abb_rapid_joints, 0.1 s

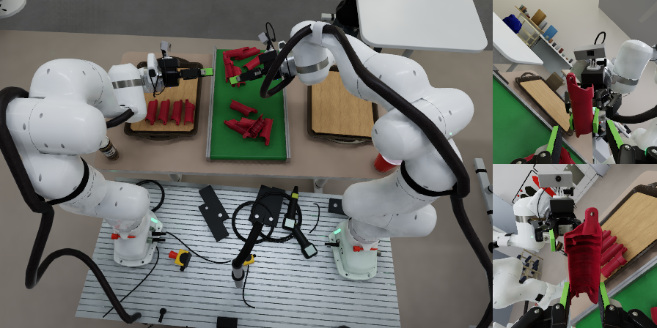R joints -15 2 46 -123 87 123 -72, 453 55 227, -10 93 -34, 68 -19 -71, 37. L joints -6 -6 3 -145 -101 96 91, 467 142 246, 16 -99 2, -63 -9 77, 57. Camera -274 3 1085, 42 0 -91, 4 -100 1
T_ROB_R: MoveAbsJ [-15.3,2.4,45.7,-122.8,86.7,122.6,-72.4], vmax, fine, tool0;
T_ROB_R: g_MoveTo 37.5;
T_ROB_L: MoveAbsJ [-6.1,-5.7,3.5,-145.4,-101.5,96.4,90.9], vmax, fine, tool0;
T_ROB_L: g_MoveTo 57.2;

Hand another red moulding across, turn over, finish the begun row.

T_ROB_R: MoveAbsJ [-15.3,2.4,45.7,-122.8,86.8,122.6,-72.4], vmax, fine, tool0;
T_ROB_R: g_MoveTo 0.3;
T_ROB_L: MoveAbsJ [-6.7,-4.0,3.0,-144.0,-102.0,95.5,91.8], vmax, fine, tool0;
